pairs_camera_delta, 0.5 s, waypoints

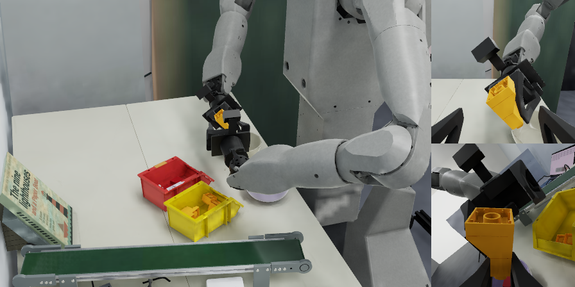R 33 -50 1782, 15 50 -86, -76 60 22, 16. L 22 -51 1727, -20 -59 78, 98 -12 17, 71. Camera 1054, 0 -86 -52

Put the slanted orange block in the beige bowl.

R: position x=+9 y=-15 z=+72 rotation rx=+31.0 ry=-5.6 rz=+8.7 grip=-16 | L: position x=-18 y=+69 z=-54 rotation rx=-26.2 ry=-7.2 rz=-20.1 grip=+11
